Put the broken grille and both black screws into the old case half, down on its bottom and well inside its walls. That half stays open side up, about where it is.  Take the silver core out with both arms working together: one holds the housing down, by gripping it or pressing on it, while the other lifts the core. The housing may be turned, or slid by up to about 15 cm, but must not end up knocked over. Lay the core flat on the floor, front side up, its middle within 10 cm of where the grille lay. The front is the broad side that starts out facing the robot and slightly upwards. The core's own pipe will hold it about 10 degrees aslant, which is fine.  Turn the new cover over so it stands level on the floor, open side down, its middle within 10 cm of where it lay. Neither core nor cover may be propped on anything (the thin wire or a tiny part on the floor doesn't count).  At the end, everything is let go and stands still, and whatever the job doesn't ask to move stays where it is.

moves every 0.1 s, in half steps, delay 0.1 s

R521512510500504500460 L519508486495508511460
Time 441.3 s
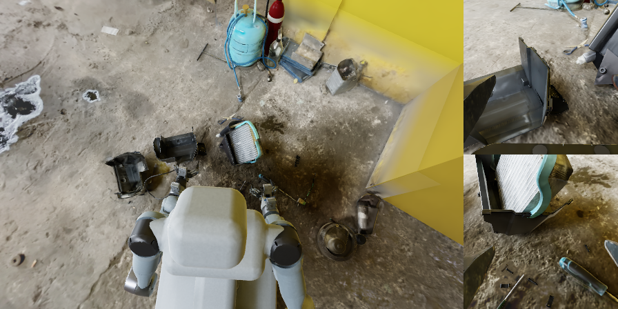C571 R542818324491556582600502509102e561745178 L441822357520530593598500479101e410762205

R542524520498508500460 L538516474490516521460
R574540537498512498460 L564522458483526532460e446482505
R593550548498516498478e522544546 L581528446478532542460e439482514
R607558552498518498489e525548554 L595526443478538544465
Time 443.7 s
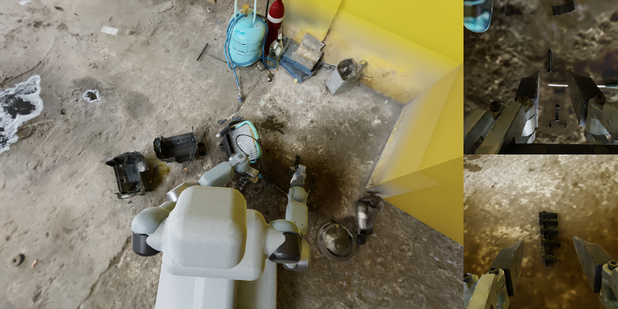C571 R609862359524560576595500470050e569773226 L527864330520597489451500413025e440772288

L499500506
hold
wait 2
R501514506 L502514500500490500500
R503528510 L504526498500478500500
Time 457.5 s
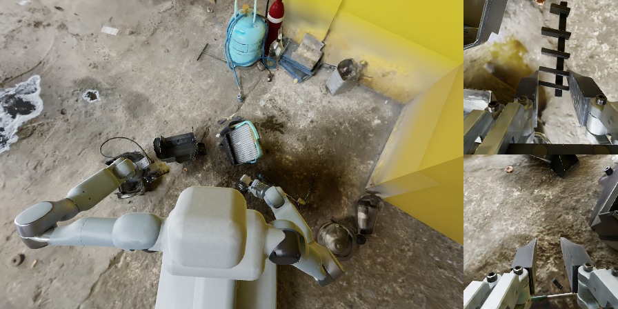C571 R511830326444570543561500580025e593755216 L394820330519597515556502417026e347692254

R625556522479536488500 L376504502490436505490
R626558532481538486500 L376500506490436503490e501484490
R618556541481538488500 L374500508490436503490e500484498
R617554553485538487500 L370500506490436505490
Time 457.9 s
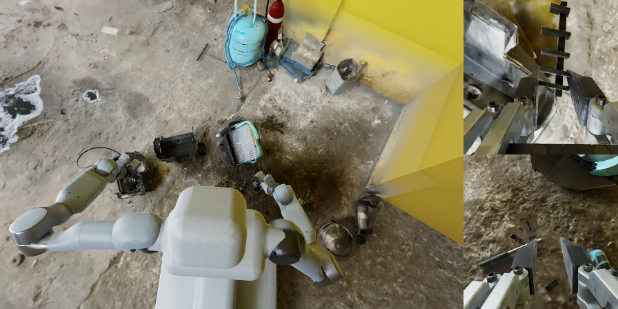C571 R539844331465583543581505558025e594755218 L367821329511599513590496457026e347690251

R616552561487538487500 L383512513492436505490
R612552562485540487500e606446619 L394524522494436505490
R604566557486530483500e567470610 L419550540494436505490
R577574553491520485500 L434570548495436507490
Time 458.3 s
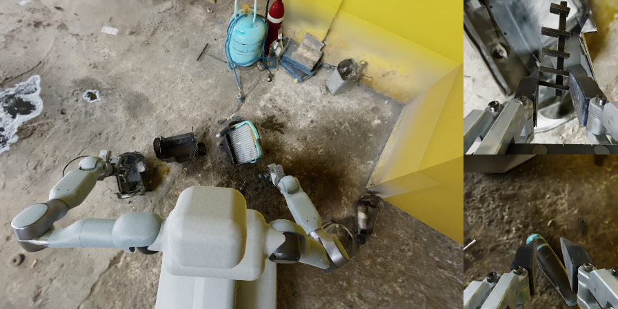C571 R561854344484589542594502533025e600755231 L347826334502599512600497505026e348693257

R533564535493512495500 L456588548496448504490
R512550525498506498500e494510545 L461598538496458504490
R503528512e511492533 L472608519496474504490
R506510501 L480612506498488504490
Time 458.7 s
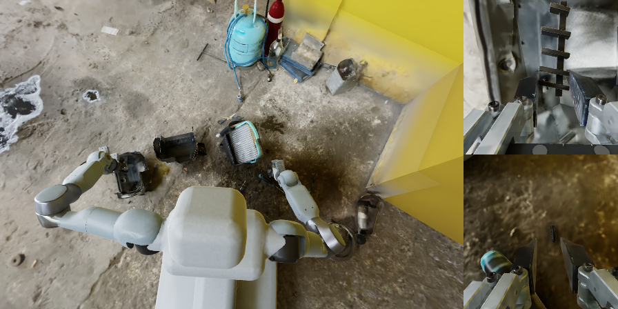C571 R564863350487590541596501528025e599757240 L342842343498599511594498534026e350702272

R504502500 L485600493e526568542
L487584491e525564530
Re520480520 L490562497
Re524476524 L494548499
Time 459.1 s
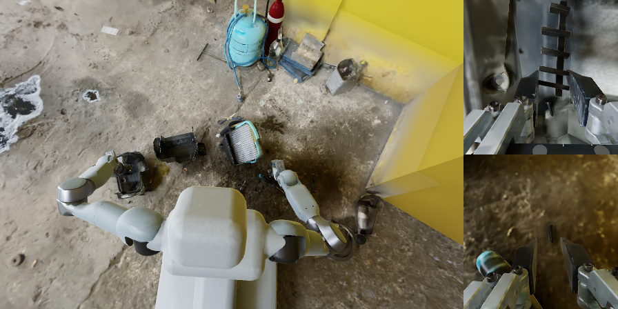C571 R564864350487590541596501527025e601755242 L341863343497599510593499537026e356715281

R504500500 L494526501500500500521
L496510498500500500521
L494500499500500502517
L498500498500500502505
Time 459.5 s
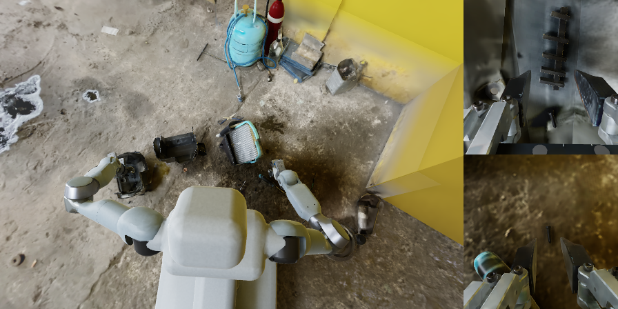C571 R565864350488591541596500528025e603753244 L340866343497599510593499537043e357718283

hold
R502498502
hold
hold
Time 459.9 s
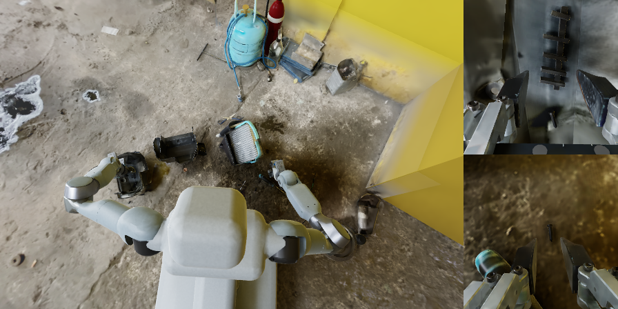C571 R565864350488591541596500528025e603753245 L340866343496599510593500537045e357717283

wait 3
R501514506498492500500 L500480500
R501526510498486500500 L500460502
R507532511500486498500 L503436506
R501532510500488498500e504494538 L509422509
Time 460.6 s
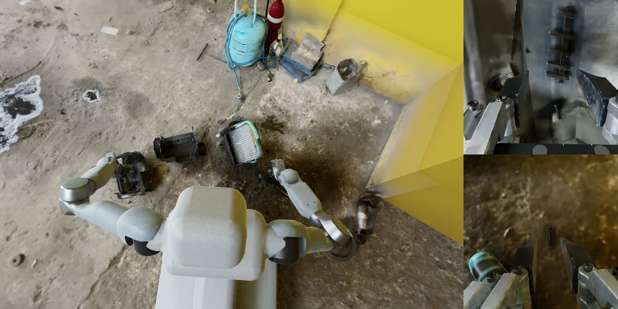C571 R565867352485591540594500535025e604752249 L339859342495599509593501537045e355713280

R497528508498494500500e501496534 L511436509
R499522508 L511456509
R500516504500500500491 L511480505
R496512500500498500491 L505492506
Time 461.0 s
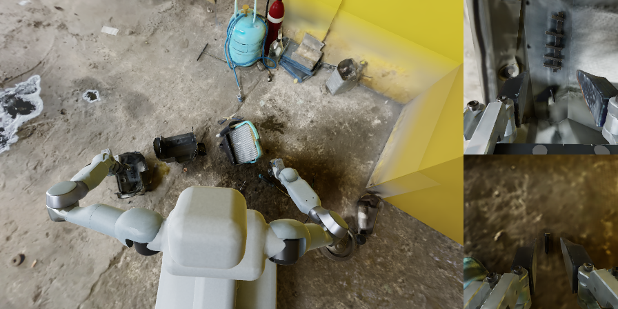C571 R565872353484591539593500538022e604752254 L339849342496599510593500537045e352707276

R500510498498498500494e503494514 L504498504
R498508500e505492516 L502498504
R502506500500500498484
R504504498500500498484
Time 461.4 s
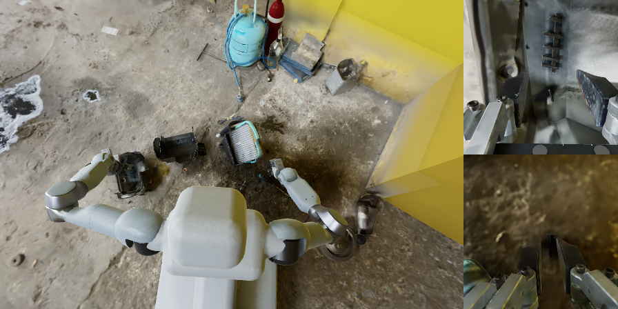C571 R565873353484591538592500538009e604752255 L340849343496599510593500537045e352707275

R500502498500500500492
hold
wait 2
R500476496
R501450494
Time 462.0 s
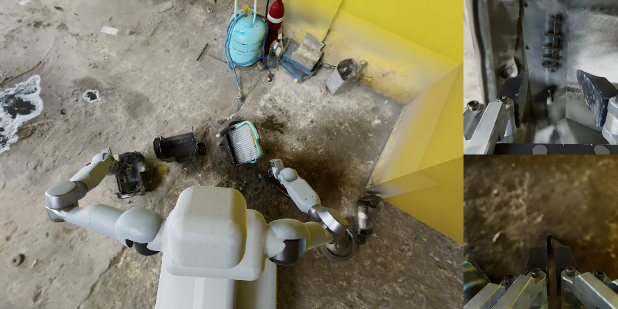C571 R564872353484591538592500538005e605751255 L340849343496599510593500537045e352706276

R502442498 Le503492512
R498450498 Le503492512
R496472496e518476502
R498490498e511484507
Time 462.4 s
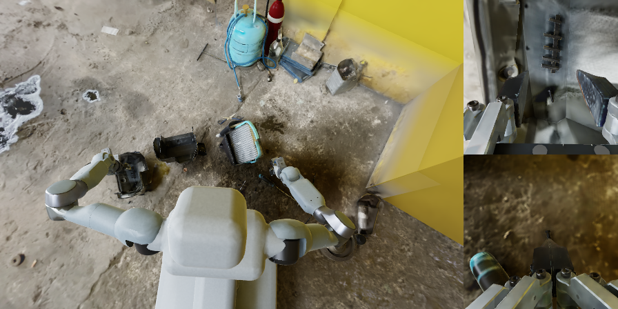C571 R565863352484591538592500538000e608747253 L340849343496599510593500537045e352706277

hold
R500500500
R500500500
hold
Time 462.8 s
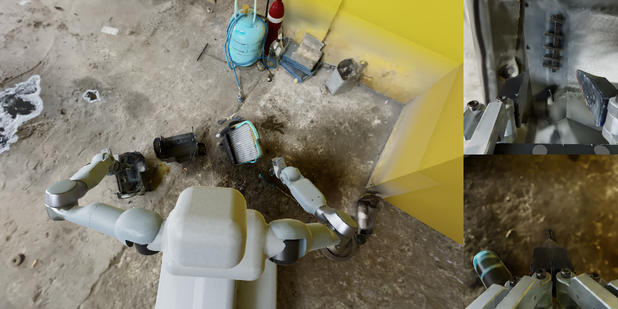C571 R565862352484591538592500538000e609745254 L340849343496599510593500537045e352705277

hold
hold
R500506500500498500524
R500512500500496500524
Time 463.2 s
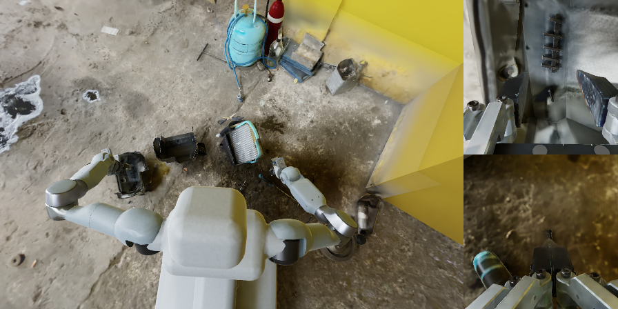C571 R565863352484591539592500539004e609745254 L340849343496599510593500537045e352705277

R502514500500496500519
R500514502500498500506
R500516502500496500500e502492522
R498514502e504490524
